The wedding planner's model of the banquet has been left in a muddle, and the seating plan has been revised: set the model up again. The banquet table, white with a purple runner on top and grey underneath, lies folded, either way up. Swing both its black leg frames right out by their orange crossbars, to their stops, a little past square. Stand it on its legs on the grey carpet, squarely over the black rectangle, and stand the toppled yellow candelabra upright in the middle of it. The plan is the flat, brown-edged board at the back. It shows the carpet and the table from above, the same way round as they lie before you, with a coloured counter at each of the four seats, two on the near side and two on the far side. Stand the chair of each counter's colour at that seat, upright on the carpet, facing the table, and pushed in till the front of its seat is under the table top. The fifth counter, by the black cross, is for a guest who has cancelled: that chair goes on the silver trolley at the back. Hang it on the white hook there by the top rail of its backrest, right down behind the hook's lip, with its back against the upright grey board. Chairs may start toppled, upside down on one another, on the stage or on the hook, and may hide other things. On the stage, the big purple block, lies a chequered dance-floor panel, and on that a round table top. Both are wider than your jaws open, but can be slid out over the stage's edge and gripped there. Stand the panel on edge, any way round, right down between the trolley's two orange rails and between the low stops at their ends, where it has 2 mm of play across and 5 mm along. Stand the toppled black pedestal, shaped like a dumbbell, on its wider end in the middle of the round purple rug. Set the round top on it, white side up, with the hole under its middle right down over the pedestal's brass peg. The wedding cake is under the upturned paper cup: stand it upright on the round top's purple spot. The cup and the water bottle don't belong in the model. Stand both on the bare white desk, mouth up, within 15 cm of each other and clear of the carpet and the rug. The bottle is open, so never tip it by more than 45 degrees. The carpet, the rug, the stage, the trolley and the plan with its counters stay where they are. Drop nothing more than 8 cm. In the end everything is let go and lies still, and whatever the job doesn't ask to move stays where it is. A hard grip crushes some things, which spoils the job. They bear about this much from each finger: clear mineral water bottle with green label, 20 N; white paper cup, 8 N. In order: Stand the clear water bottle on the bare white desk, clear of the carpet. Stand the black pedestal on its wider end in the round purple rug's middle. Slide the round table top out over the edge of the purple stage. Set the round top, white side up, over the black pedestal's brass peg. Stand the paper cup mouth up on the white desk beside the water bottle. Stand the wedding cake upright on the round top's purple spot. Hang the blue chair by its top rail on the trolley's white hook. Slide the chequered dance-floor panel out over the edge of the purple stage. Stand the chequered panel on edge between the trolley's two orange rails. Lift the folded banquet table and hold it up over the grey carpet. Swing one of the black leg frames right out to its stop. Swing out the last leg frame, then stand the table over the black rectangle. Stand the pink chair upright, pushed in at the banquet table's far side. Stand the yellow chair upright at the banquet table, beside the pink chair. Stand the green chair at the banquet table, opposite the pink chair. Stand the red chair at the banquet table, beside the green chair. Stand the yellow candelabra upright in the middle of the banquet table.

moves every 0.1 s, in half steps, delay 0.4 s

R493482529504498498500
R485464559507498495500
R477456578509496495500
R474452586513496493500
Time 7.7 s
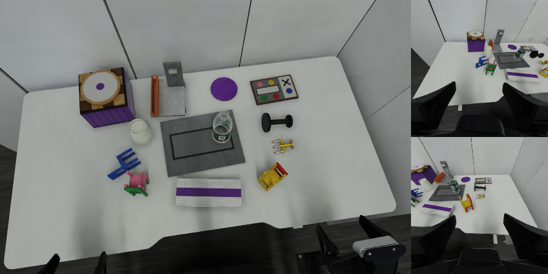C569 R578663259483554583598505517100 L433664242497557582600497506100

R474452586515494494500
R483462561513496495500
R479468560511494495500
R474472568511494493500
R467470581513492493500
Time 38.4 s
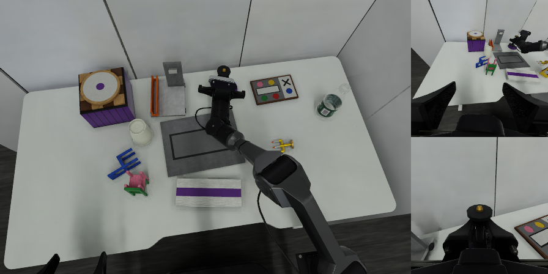C569 R516694384510516598599511488017 L433664242497557582600497506100

R509514495503506490490
R510508497503506492490
R510504499503504494490
R510504499501504494490
R510504499501504494490
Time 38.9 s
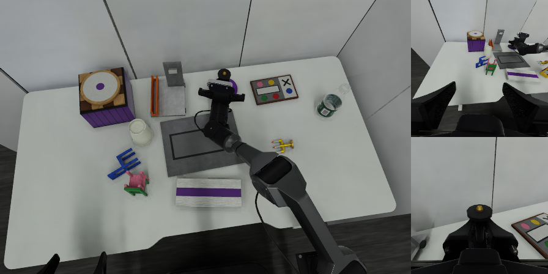C569 R517697384514515598599506485017 L433664242497557582600497506100

R510504499501504494490
R508504499
R506502499
R504502500
hold
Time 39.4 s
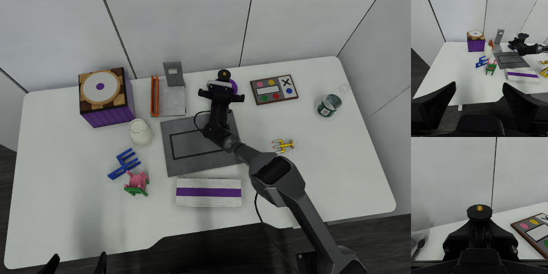C569 R518698383515514598599504484017 L433664242497557582600497506100

hold
hold
R500502500500500500540
R500502500500500500540
R500502500500500500532
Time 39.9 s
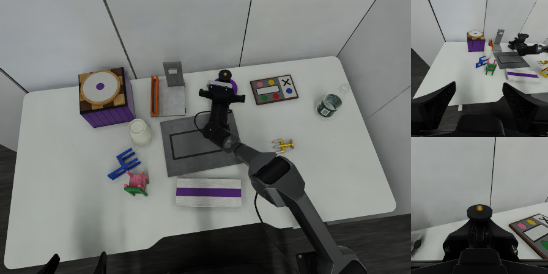C569 R518698383517514598598503483017 L433664242497557582600497506100

R500504500500500500512
hold
hold
hold
hold
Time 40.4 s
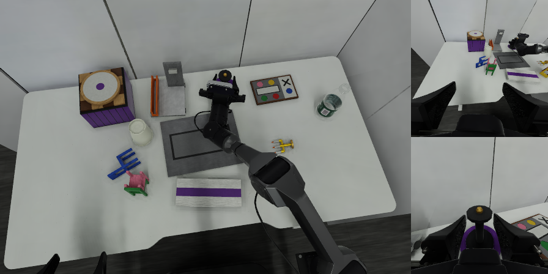C569 R519697383517513598598503482056 L433664242497557582600497506100

R495496473 L494474513498498500500
R488492446 L489448527496496502500
R486492442 L487442529496494502500
R486488462 L485436541496492502500
R494488483 L484436551496492500500
R499490494 L481430560496492502500
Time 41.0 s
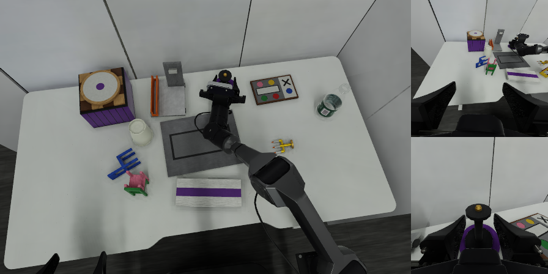C569 R519698382518514597598502482058 L432663242496558581600497506100

R504494498 L487448545498494502500
R506482487498494500500 L487452549498494502500
R507470477496492502500 L485452559498494502500
R505460470496490502500 L488444571496496502500
R502470480496492502500 L494458556
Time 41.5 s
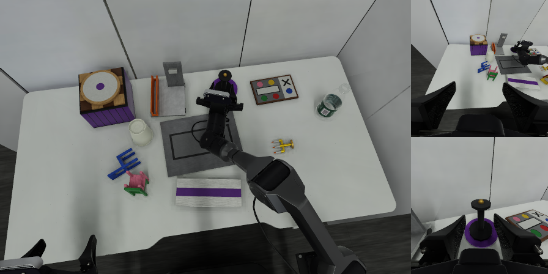C569 R516697375517514598598502482058 L430650250493561579599499510100

R510464479492488501500 L496462558500496500500
R519454476488484501500 L491462567500492502500
R529442473486480500500 L487456581500490502500
R524456485490486501500 L489466559502492502500
R530464483488484501500 L493472562500496502500
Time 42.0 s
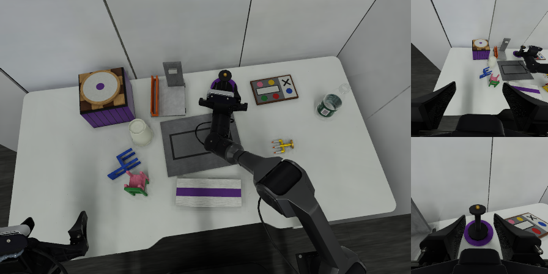C569 R518691371514515598599502486058 L428642260491564576599500512100

R535468478484482500500 L492474572500496502500
R543464471480478502500 L490472587498496502500
R530472481486484502500 L491480563
R532480479486484500500 L491486565500496502500
R537484476482482500500 L494490574500496504500
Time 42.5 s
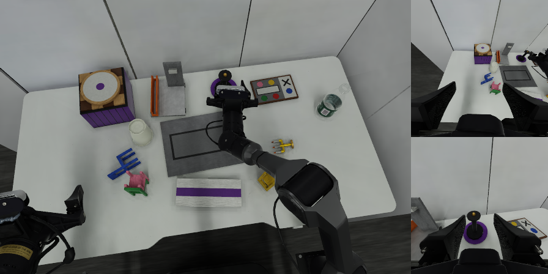C569 R522682367504521598600502495058 L426637271487565574599502516100

R547482471478480500500 L492488590500496504500
R536486480484484500500 L495490568
R539492474484486498500 L497496568500498502500
R544498467480484496500 L496500576500496502500
R555496458476482495500 L496500590500496502500
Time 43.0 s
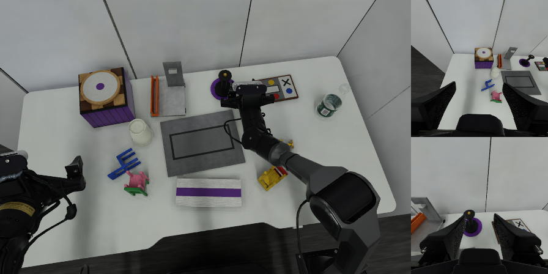C569 R530674362491532594600503508058 L424634287484568572598504519100

R539498470482488498500 L497500566
R540502462482490496500 L499506566500498502500
R544506450479490494500 L500510572
R555508440475488493500 L498514588500498502500
R539506456483490494500 L501510566
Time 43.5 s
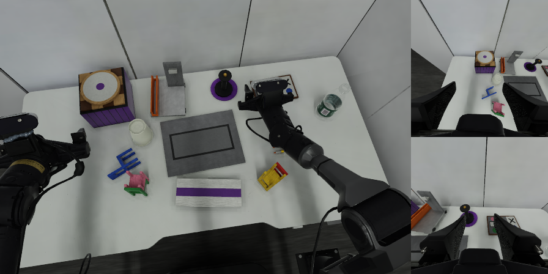C569 R539671358483542589598503518058 L423635300481570569598506520100

R537512454482492496500 L501514564500498502500
R538516444481492494500 L500518570
R546516433477490491500 L501526583500498502500
R532514449483494494500 L503518561
R530516447483496494500 L503522561500500502500
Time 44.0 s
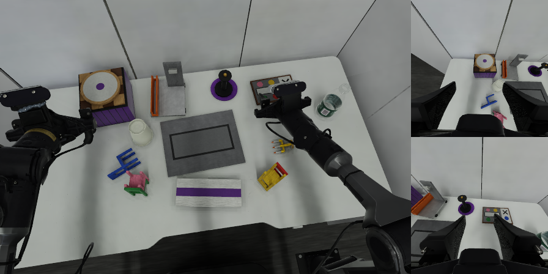C569 R548669349479552583597502524058 L423638314480571567597508521100

R535520439481496494500 L503526567502500504500
R542522426479496494500 L503534579502500504500
R530518445482498496500 L504526559
R516512468488498497500 L506530557500500502500
R506510487494498499500 L505534561
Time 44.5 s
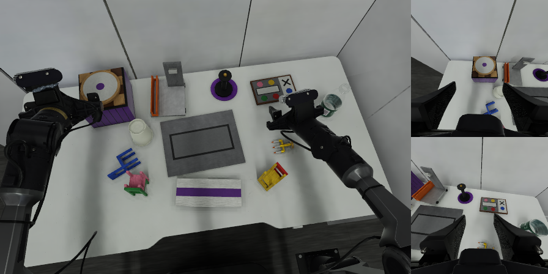C569 R555671338477562575596501529058 L422644327478573565597510522100

R505508490 L506544573500498502500
R503506492 L506532553
R503506492 L506536551
R501506494 L508540555502500502500
R500504496 L507550565
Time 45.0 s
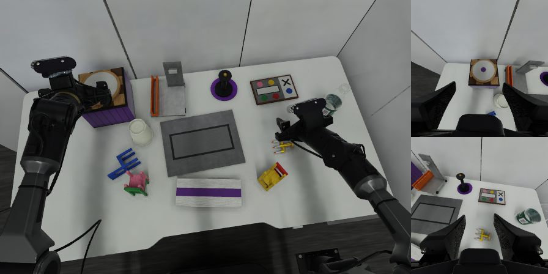C569 R559672331477567570595500531058 L422653340476573564597512522100

L507538549
L507542545500500502500
L509546549
L508552553
L507542543
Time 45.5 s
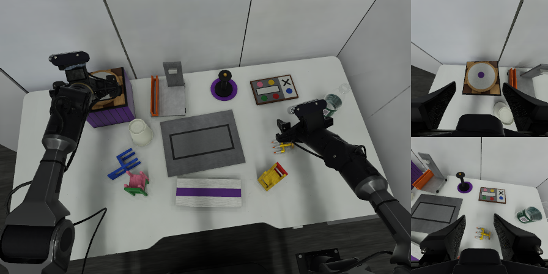C569 R560673330477568569595501530058 L423663350475574562596514523100

L506536535502502502500
L507528531
L505524529
L505522525
L506518521
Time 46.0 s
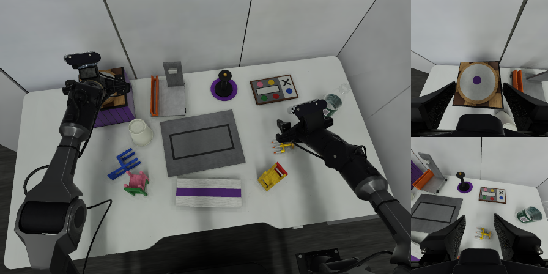C569 R560673330477568569595501530058 L423674358474575560596515522100

L506512519
L506510519
L504508517
L504508517
L504508517
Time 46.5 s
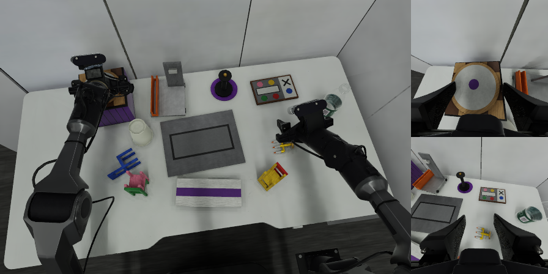C569 R560673330477568569595501530058 L423681362474575560596516522100

L505502513
L505498511
L503494508
L503494508
L503494506
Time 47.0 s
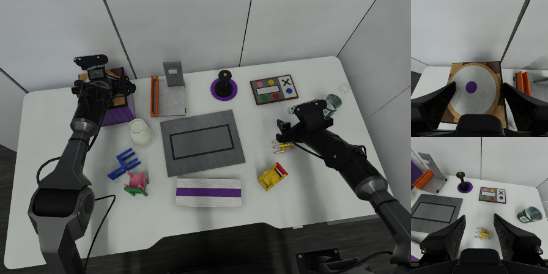C569 R560673330477568569595501530058 L424683364474575560596516522100

L505494507
L504496504
L504496504
hold
hold
hold
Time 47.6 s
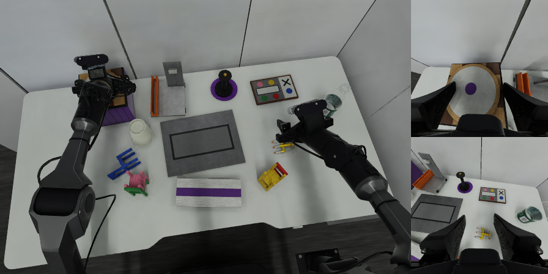C569 R560673330477568569595501530058 L424683365474575561596516522100

hold
L490502497498498500500
L483504494
L483504494
L487504494
L489508495
L490512495
L490512495
L490510495
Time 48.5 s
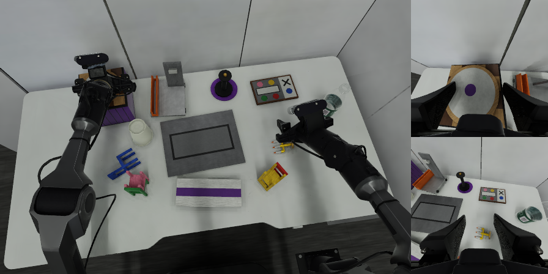C569 R560673330477568569595501530058 L424683365474574562596516522100

L490506495
L489506495
L481506494
L473504491
L463502490498500502500
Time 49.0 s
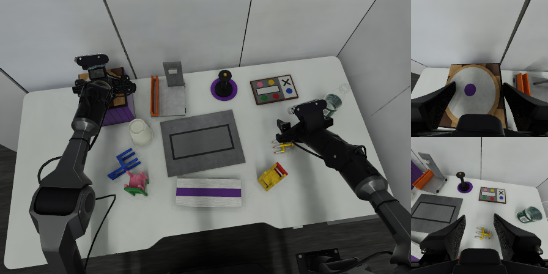C569 R560673330477568569595501530058 L424684365474574562596516522100

L457500489
L451500487
L449502484
L449502484
L453500485
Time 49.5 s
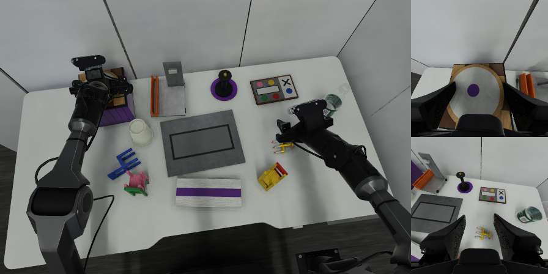C569 R560673330477568569595501530058 L420684365474574562596516522100

L463500486
L477500487
L489500491
L493500493
L493500493
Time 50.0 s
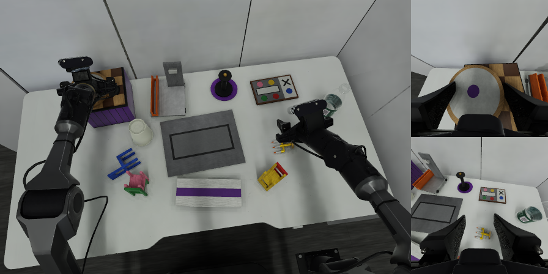C569 R560673330477568569595501530058 L412684363473574562596516522100

L501482494
L511464495
L510466497
L508470499
L508478501
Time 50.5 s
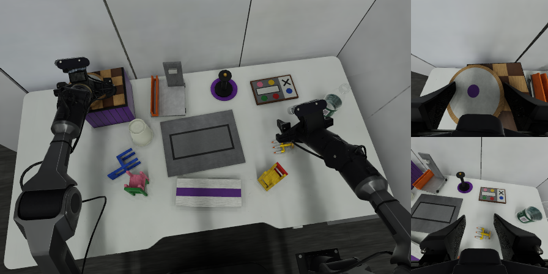C569 R560673330477568569595501530058 L411684363473574562596516522100

L510484501
L510486503
L510486503
L508488503
L506492501
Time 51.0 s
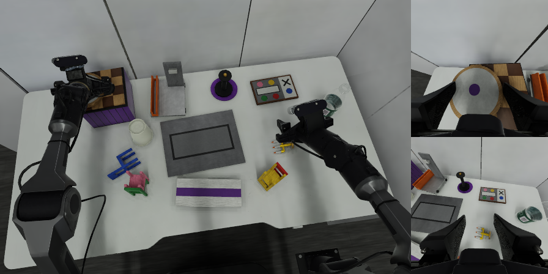C569 R560673330477568569595501530058 L410682362473575560596517522100

L504496500
hold
hold
hold
hold
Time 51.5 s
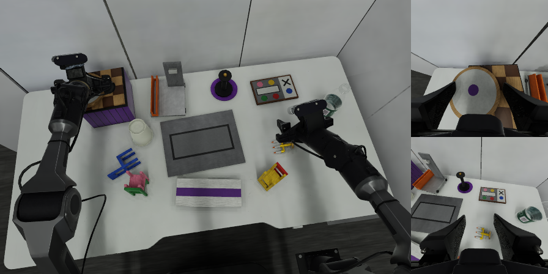C569 R560673330477568569595501530058 L411680362473575561596516522100

L481488508508494497500
L464474518519486492500
L451468527530482487500
L440468532538478484500
L436472529540478482460
L437480525540480480460
L441486520539484478460
L444488516539486478477
L447492510537488476490
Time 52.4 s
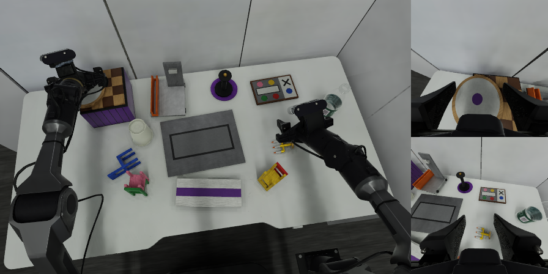C569 R560673330477568569595501530058 L406676367473567569594505533093

L451494507537490474500
L456498501535492472500
L460500498534494469500
L465504492534498467500
L469508489532498465500
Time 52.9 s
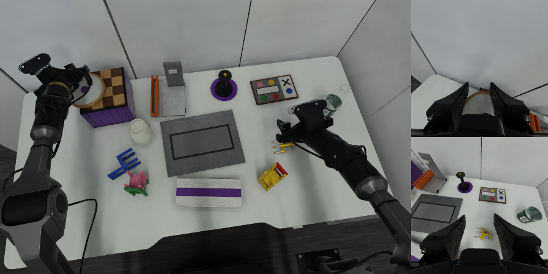C569 R560673330477568569595501530058 L397673371473554580589483542044

L476510483530502463500
L480514480528504463500
L486516476526506461500
L489518475524508460500
L493522471520510460500
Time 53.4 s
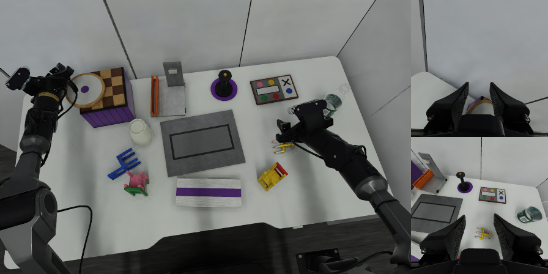C569 R560673330477568569595501530058 L389673371479538590579452539044

L498526468519512460500
L502534464517512458500
L504538462515512455500
L504540460513512455500
L507542458511514455500
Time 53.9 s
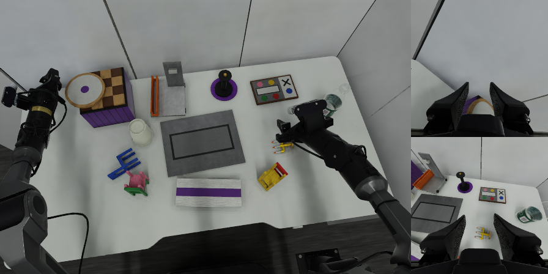C569 R560673330477568569595501530058 L387674367490525596562426526044

L509542457509514455500
L511542457509516455500
L507534469505512468500
L509534471503510472500
L509532471503510474500
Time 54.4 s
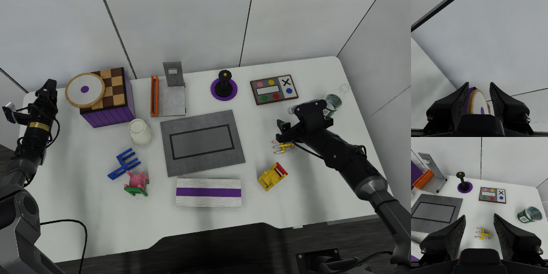C569 R560673330477568569595501530058 L389677360502515599539409513044

L509532469503510472500
L507530477500508478500
L510528483500506482500
L514526485500506484500
L518528486500508482500
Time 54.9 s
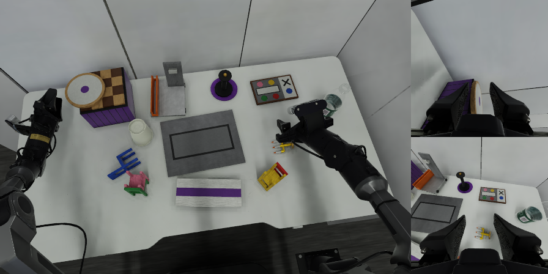C569 R560673330477568569595501530058 L390679355511508599519402506044

L519528488500508480500
L519528488500508480500
L517526490498506486500
L511522491497504492500
L507520493497502494500
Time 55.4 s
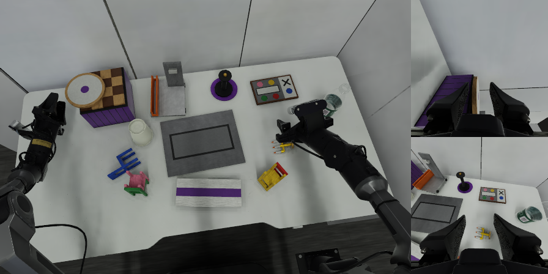C569 R560673330477568569595501530058 L392680353514504599508400503044

L507520493
L507520493
L507518493
L505516494
L504510496
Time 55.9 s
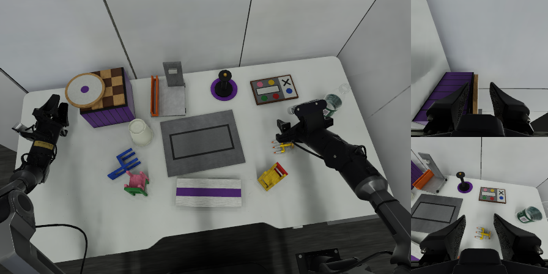C569 R560673330477568569595501530058 L393681352516503599502400502044

L502506498
hold
hold
hold
hold
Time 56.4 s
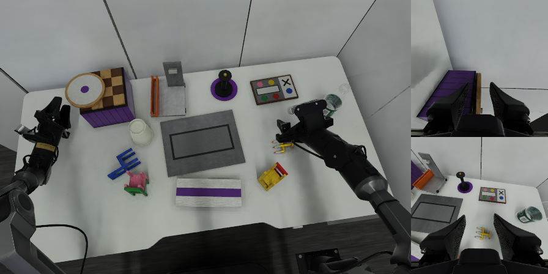C569 R560673330477568569595501530058 L394683351516503599500400503044

L514500516
L531500532
L536498540
L530494541500500502500
L511492527
L496494516
L491496509
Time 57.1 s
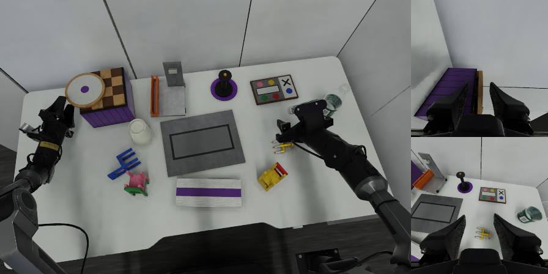C569 R560673330477568569595501530058 L397684352518504598499400504044

L489496507
L491494507
L491494507
L493496505502496500460
L496496504502498500460
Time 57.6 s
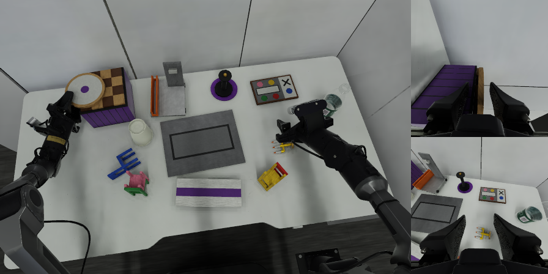C569 R560673330477568569595501530058 L402684357520504598500400504044

L500498502500500500470
L502500500500500502489
L502502498500500502490
L502502500500500502490
L502488498
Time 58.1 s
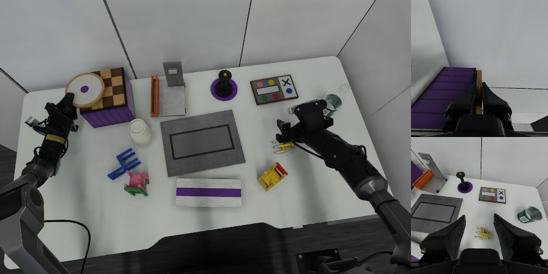C569 R560673330477568569595501530058 L400683358518503598500400504010

L502472498
L502454498
L502436498
L504444496
L506460497
L506476497
L504484496
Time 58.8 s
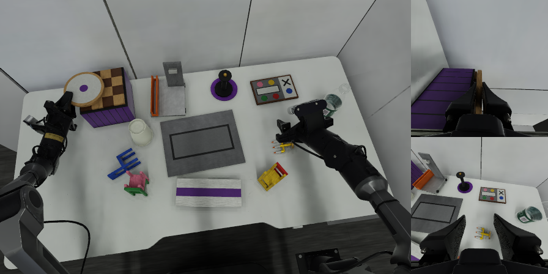C569 R560673330477568569595501530058 L400681358516505598501400505010

L504482496
L504482496
L504484496
L502490498
L500494498
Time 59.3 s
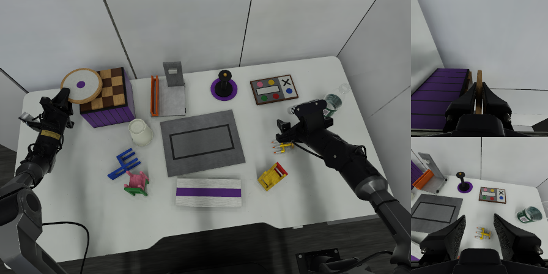C569 R560673330477568569595501530058 L400677358516505599501400505010

hold
hold
hold
hold
hold
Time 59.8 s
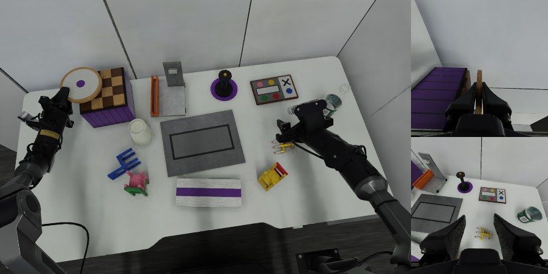C569 R560673330477568569595501530058 L400675358517505598501400505010

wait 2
L521484492
L542468484498502500490
L563460479
L573462480
L573470480
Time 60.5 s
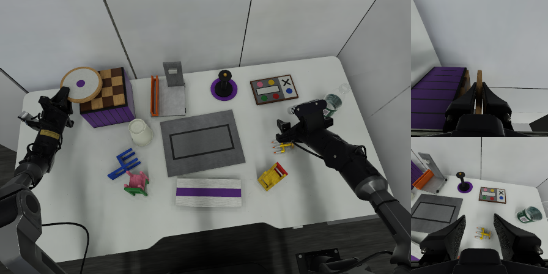C569 R560673330477568569595501530058 L401675357518504598501400504010

L572478484
L574484486
L576486488
L577492494
L579496499
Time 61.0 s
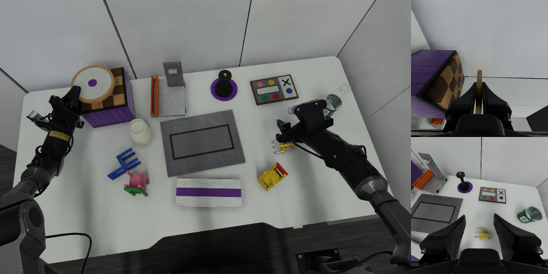C569 R560673330477568569595501530058 L413667353520504598500400504010

L578500501
L578502505
L580506507
L580508509
L581510511498498500490
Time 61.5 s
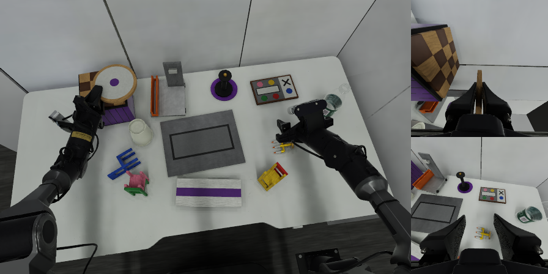C569 R560673330477568569595501530058 L431663351520503598501400503010

L581512515
L580514521
L580520523
L582524525
L582526525
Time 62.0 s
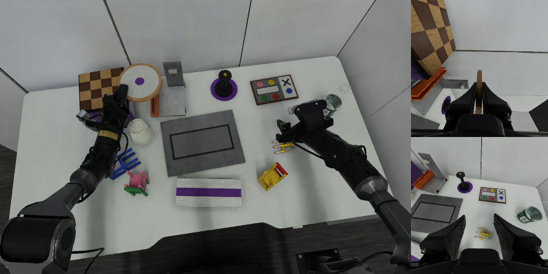C569 R560673330477568569595501530058 L450662351520503598501400503010

L581530529
L581532531
L579532531
L579536533
L581538535496500502490
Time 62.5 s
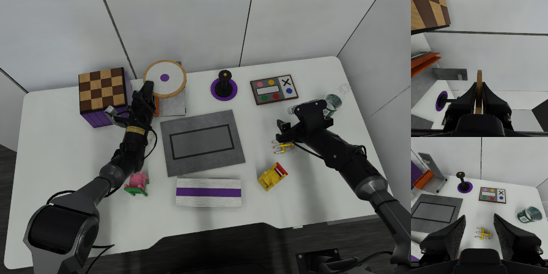C569 R560673330477568569595501530058 L468663355520502598501400502010

L579538535
L578542537
L578544539
L574544538
L574548540
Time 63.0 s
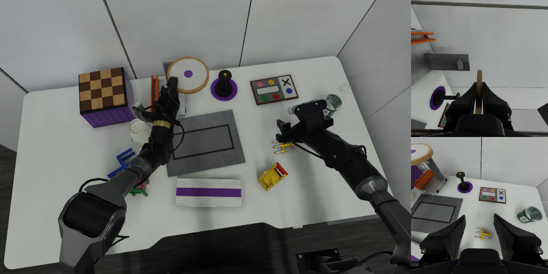C569 R560673330477568569595501530058 L484668361520502598501400502010

L570548540
L562546537
L549540528494502501490
L538540520
L530538517
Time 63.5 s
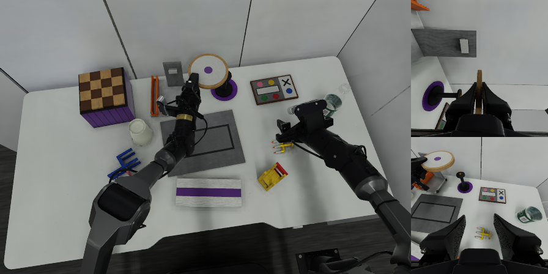C569 R560673330477568569595501530058 L499674369520502598500400502010

L529536515
L527534511
L523528509
L521526506
L521524506
